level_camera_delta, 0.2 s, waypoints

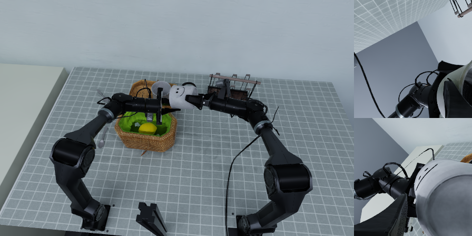R 67 607 486, -90 17 41, 41 67 62, 99. L 3 658 474, 96 24 10, 2 -46 89, 12. Camera 911, 0 84 54, 100 -1 0

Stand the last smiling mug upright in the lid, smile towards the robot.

R535493486504500494501 L460507526521499513488
